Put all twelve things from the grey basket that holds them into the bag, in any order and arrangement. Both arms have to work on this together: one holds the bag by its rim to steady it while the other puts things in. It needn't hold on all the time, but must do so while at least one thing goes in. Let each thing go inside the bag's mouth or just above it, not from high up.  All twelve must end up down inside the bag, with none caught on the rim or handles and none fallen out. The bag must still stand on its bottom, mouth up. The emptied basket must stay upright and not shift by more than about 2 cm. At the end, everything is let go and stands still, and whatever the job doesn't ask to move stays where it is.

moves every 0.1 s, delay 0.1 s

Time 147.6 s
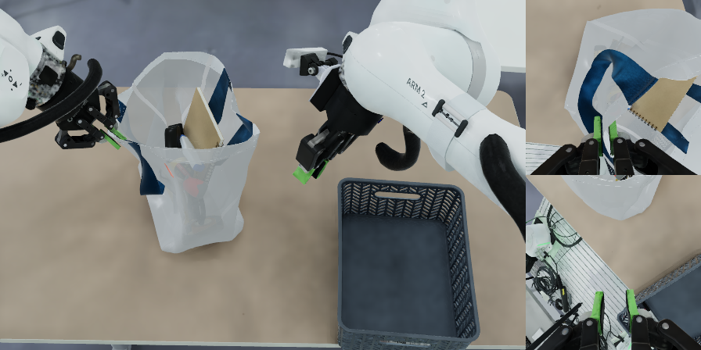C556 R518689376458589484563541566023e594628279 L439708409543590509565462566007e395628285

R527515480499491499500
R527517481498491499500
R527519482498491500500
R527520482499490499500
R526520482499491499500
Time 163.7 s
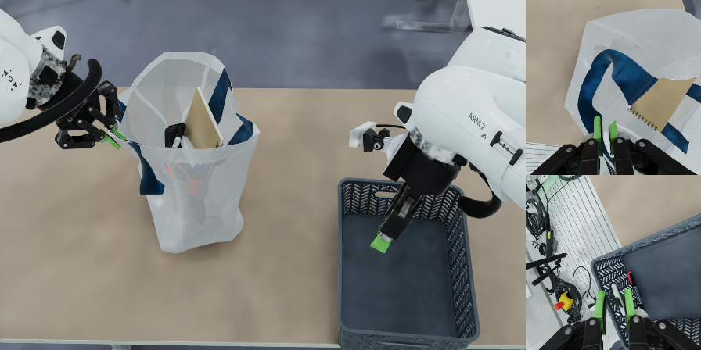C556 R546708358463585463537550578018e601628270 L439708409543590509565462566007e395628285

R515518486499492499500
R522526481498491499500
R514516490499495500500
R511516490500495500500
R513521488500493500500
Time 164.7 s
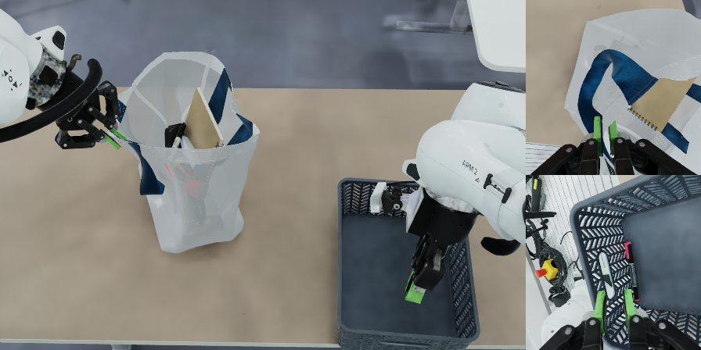C556 R561727344475584451520553582018e602628268 L439708409543590509565462566007e395628285

R507523492500496500500
R503516495500497500500
R501515496
R501518495500498500500
R500515496501498500500
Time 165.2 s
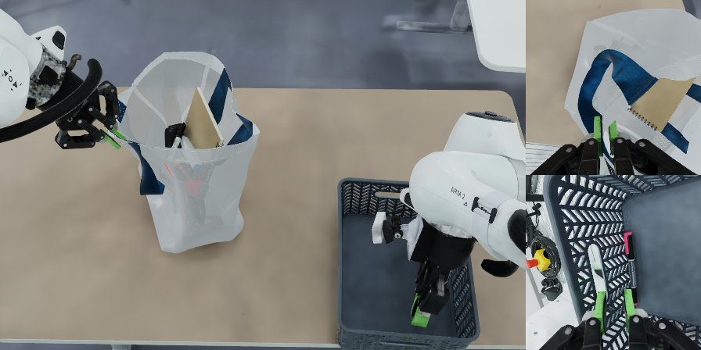C556 R564738339479583449515555582018e602628270 L439708409543590509565462566007e395628285

R500510498500498500500
R500509498
R501509499500498500500
R500508499
R500508499
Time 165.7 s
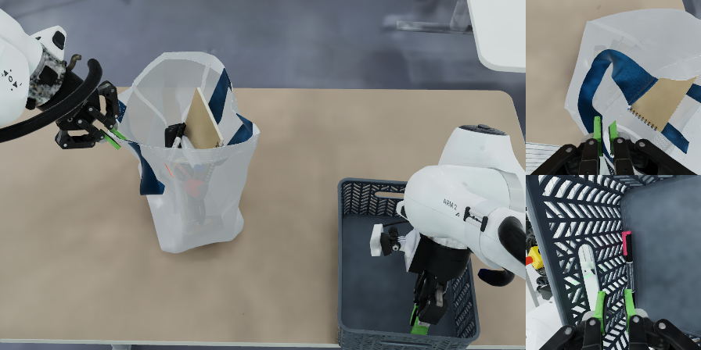C556 R565743337481583448513555583018e601628271 L439708409543590509565462566007e395628285

R500508499
R500506500
R499503501
hold
hold
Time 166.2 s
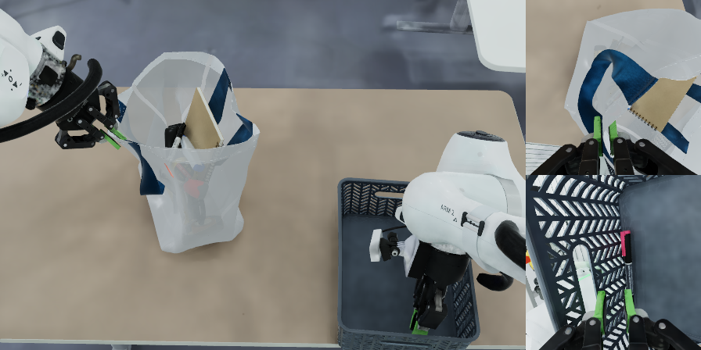C556 R565745337482583448513555583018e601628271 L439708409543590509565462566007e395628285

hold
hold
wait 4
R499511497501498500493
R499519495501496500493
R499523494501497499495
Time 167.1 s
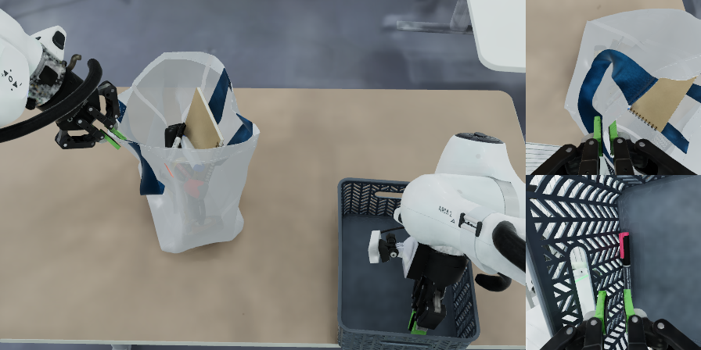C556 R564748336482584448511554583014e601628272 L439708409543590509565462566007e395628285

R500512498
R501508499
R501509498
R500512498
R499509499500499500500
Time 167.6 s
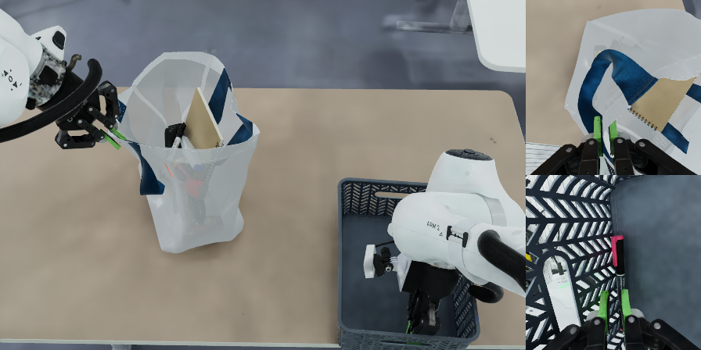C556 R564755335484584448510553584011e599628275 L439708409543590509565462566007e395628285

R499507499
R500507499
R500508499
R500507499
R500504499
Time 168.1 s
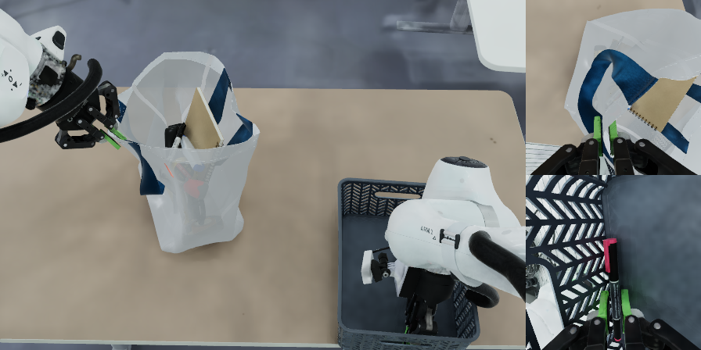C556 R564759335484584448509553584011e598628278 L439708409543590509565462566007e395628285

R500502499
R500502499
R500502499
R500502499
R500502499
R500502499
R500502499
R500501500501500500500
R500501500502500500500
R500501503504500500500
R501502505506500500500
R502502507507500499500
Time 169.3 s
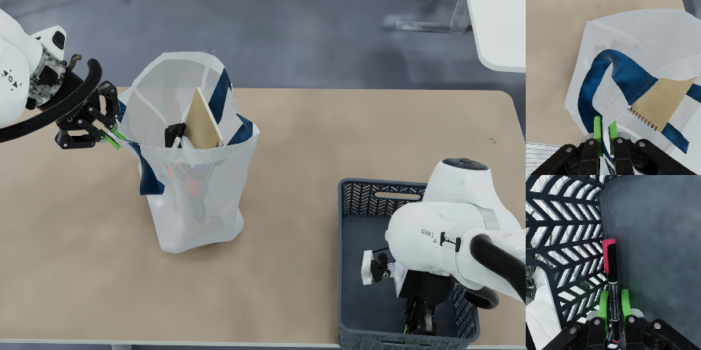C556 R564759335484586451509551586011e599628276 L439708409543590509565462566007e395628285

R503502507508500498500
R503502508509500498500
R503501508510500498500
R502499507508500499500
R502498505506500499500
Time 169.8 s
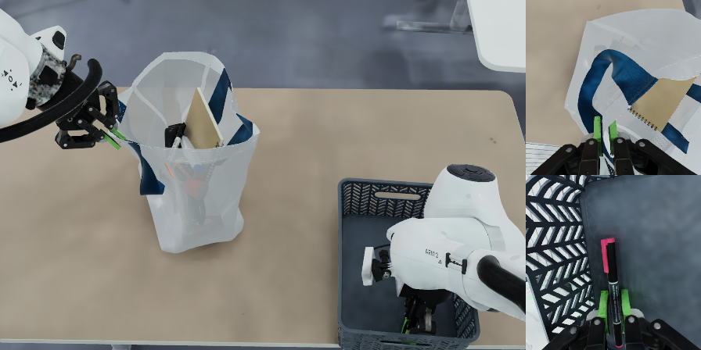C556 R564760340485592464510537592011e601628270 L439708409543590509565462566007e395628285

R502493503503500499500
R502487501
R501488499
R501494499
hold
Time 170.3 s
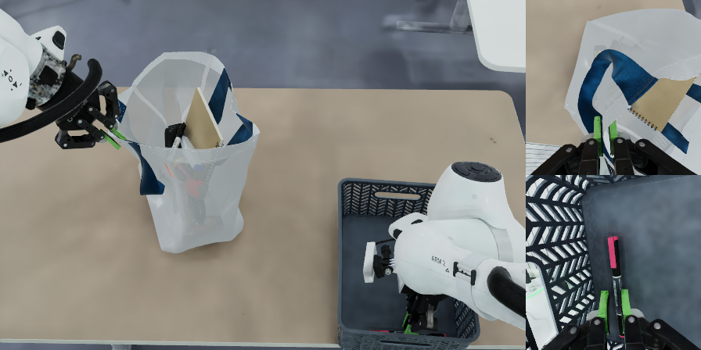C556 R565756341486594468510533594011e602628266 L439708409543590509565462566007e395628285

hold
hold
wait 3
R500503500501499500506
R500506500501498500506
R499508500502497500500
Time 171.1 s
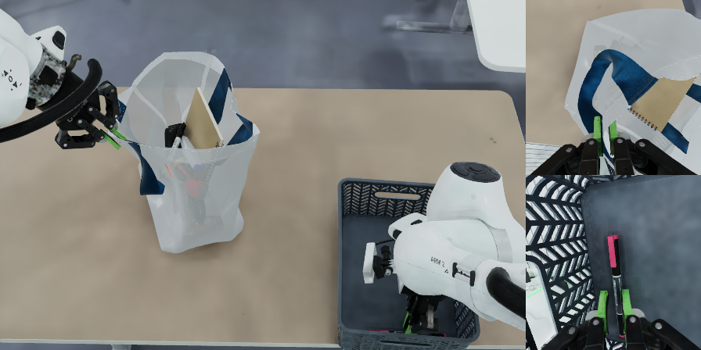C556 R565757341486594469509533594015e602628266 L439708409543590509565462566007e395628285

R498509500502497500500
R498508500502497500500
R499505500
R500502501
hold
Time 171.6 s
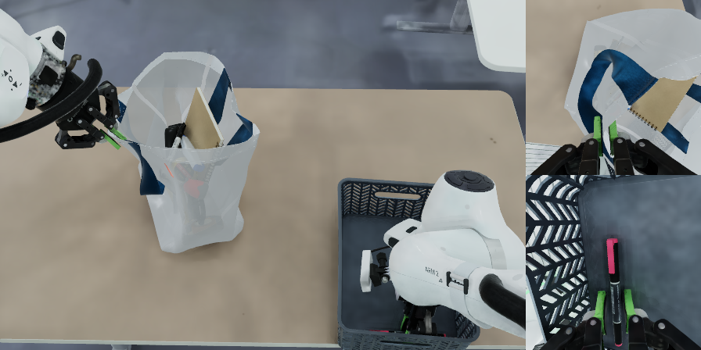C556 R564760341488595470505531595017e602628267 L439708409543590509565462566007e395628285

hold
hold
R500501500500500500482
R500501500500500500482
R500501500500500500486
R500501500500500500491
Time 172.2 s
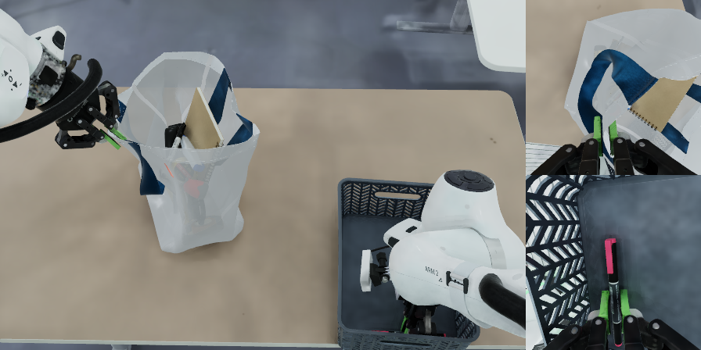C556 R564760341488595470505531595009e602628266 L439708409543590509565462566007e395628285

R500501500500500500491
R500501500500500500491
R499487504500501500491
R499473508500502500491
R498454512499504501491
R498446513499505501491
R493445516499506501491
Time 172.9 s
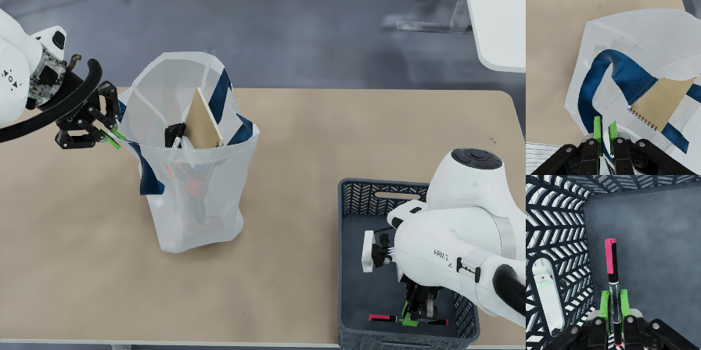C556 R563748345486595471509530595009e603629263 L439708409543590509565462566007e395628285

R488446517499507501491
R483448518499508502491
R481449519499509502491
R476452520499511503491
R473454521499511503491
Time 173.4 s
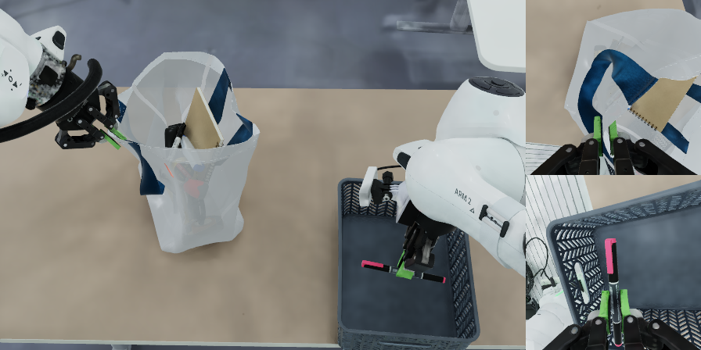C556 R556721355478594474522531592009e603629262 L439708409543590509565462566007e395628285

R470457522499512503491
R468458522499513502491
R465461523500513503491
R464462523500513503491
R462464524500514503491
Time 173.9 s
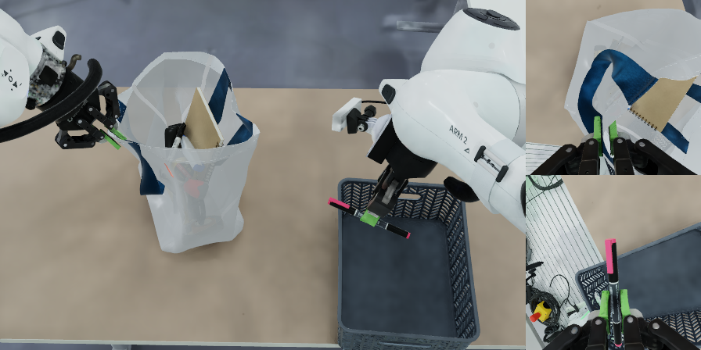C556 R540700368468593480542532585009e600628269 L439708409543590509565462566007e395628285

R461466526500514503491
R465473522500511503491
R471479518500509502491
R474481516501509502491
R482487510501506501491
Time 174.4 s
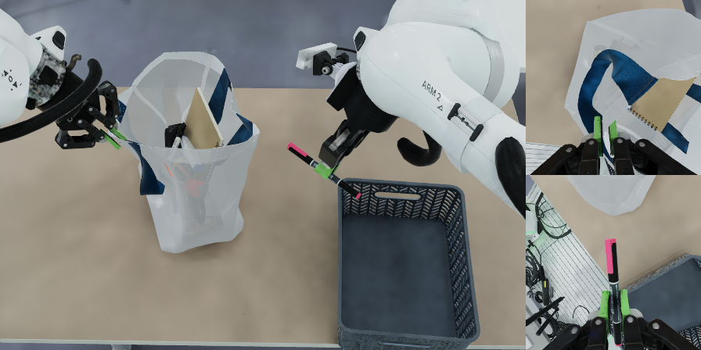C556 R522687380460591489558534574009e595628278 L439708409543590509565462566007e395628285

R482488510500506501491
R478488515500508502491
R470484520501509502491
R480490510500505501491
R482491511501505501491
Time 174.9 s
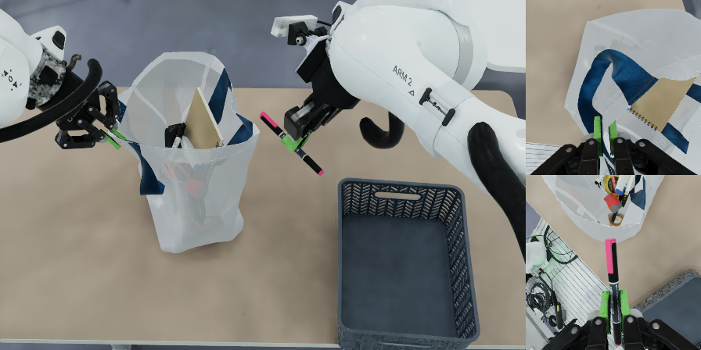C556 R510681388457590496566535566009e591629284 L439708409543590509565462566007e395628285

R478490515501507502491
R468489520501509502491
R479494512500505501491
R482495512501505500491
R478494514501507501491
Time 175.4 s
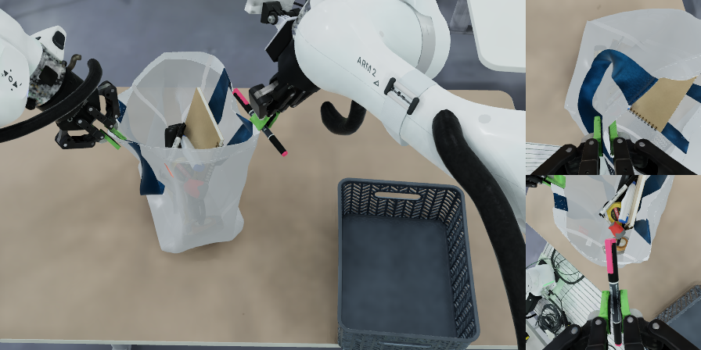C556 R499678395454589502573536559009e587630291 L439708409543590509565462566007e395628285

R468495520501508501491
R479498514500505501491
R483498513501505501491
R479499514501507501491
R469503519501508501491
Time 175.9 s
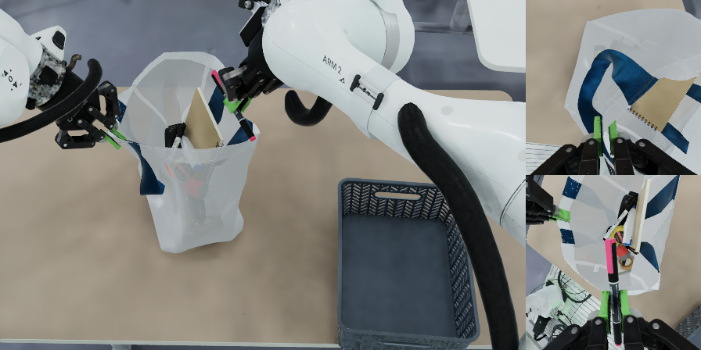C556 R488678403453588509578537550009e582633298 L439708409543590509565462566007e395628285

R479503514501505500491
R484503513501505501491
R481506512501506501491
R472515517501507501491
R481511513501505500491
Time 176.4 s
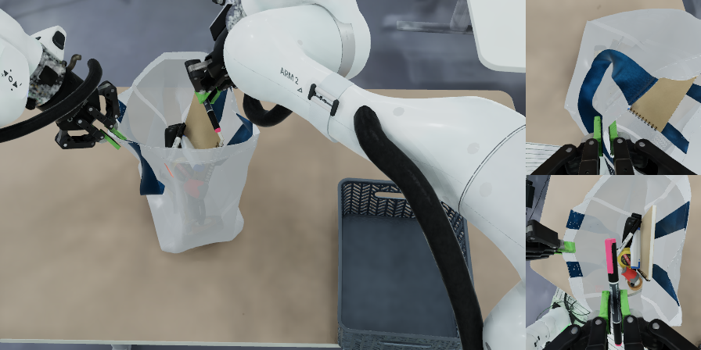C556 R475683411453587516583537542009e576637305 L439708409543590509565462566007e395628285

R488510509501504501491
R489515507500504501491
R484526510501505501491
R487519509501504500491
R495511504
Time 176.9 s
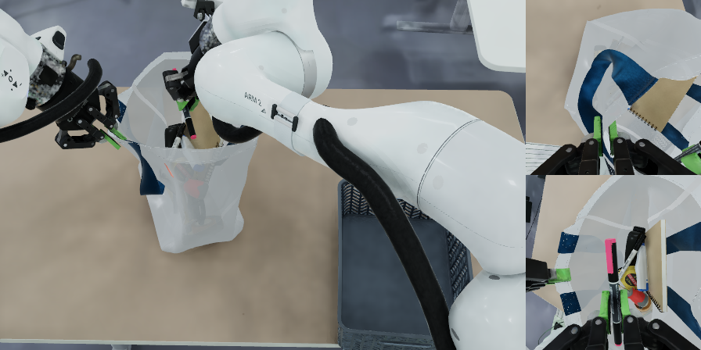C556 R467695417454586521586537535009e571641311 L439708409543590509565462566007e395628285

R499508501
R498513502500501501491
R496512502
R497507500500501501491
R498503500
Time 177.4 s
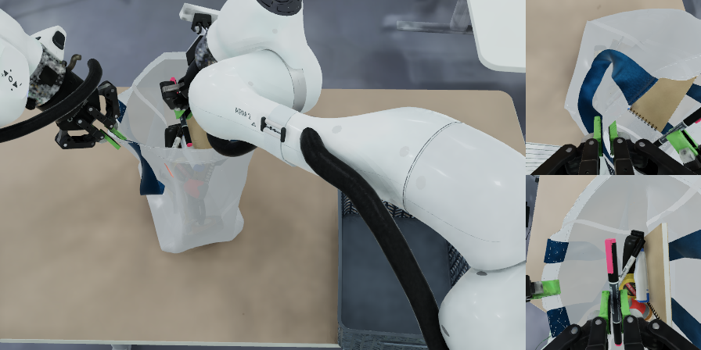C556 R465702419454586522586537534009e569643313 L439708409543590509565462566007e395628285

R498503501
R498504500
R498504500500501500491
R499504500
hold
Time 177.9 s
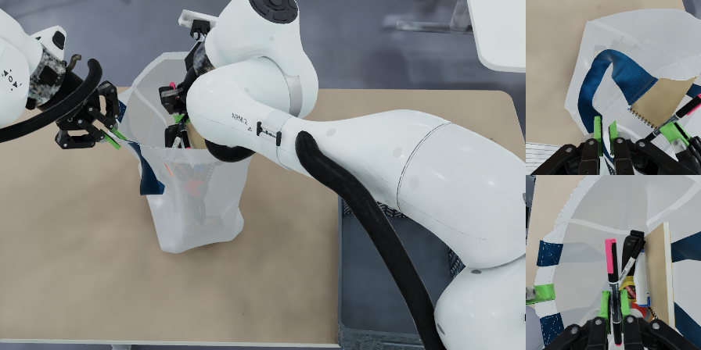C556 R464705419455586522587537533009e569643313 L439708409543590509565462566007e395628285

hold
R500496499
R500496499
R500497499
hold
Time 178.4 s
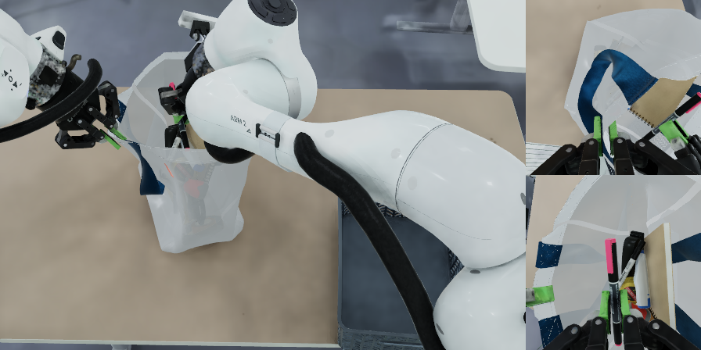C556 R464705420455586523587537533009e568643314 L439708409543590509565462566007e395628285

hold
hold
hold
R500499500500500500526 L500499500500500500533
R500498500500500500526 L500500500500500500533
R500483500500500500525 L500500500500500500531
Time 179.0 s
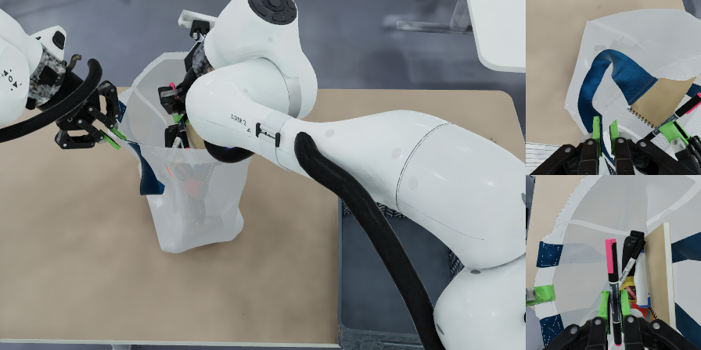C556 R464705419455586522587537533014e569643313 L439708409543590509565462566013e395628285

R501469500500500500516 L500499500500500500522
R501476499500500500508 L499499500500500500513
R503476498 L494488499500500500505
R504471499 L488477498
R511456494 L479465495
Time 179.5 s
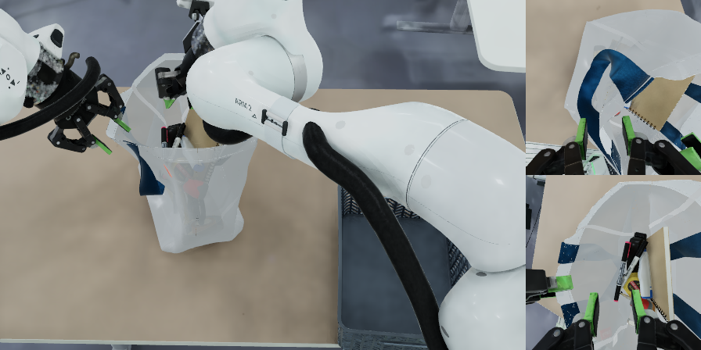C556 R465693419454586523587537533035e570642312 L437705409543590509565461565040e395628284

R517458490 L476464493
R523468488 L471468491
R526473486 L468472490
R517486489 L480485494
R505497495 L495496498
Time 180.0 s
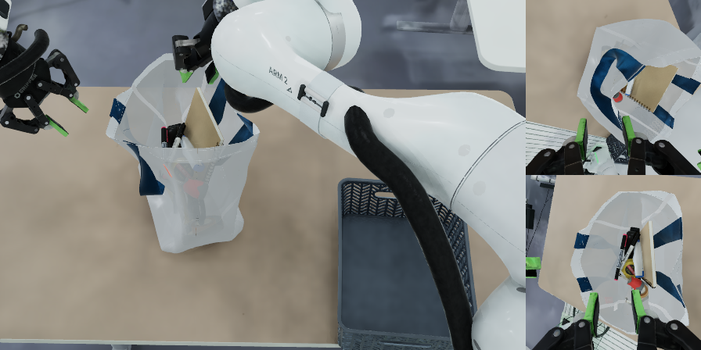C556 R475673414455586523587537532035e575637306 L424689405543590510565462566040e393628279

R495506502 L504503501
R497502503 L501501502
R499498501
hold
hold
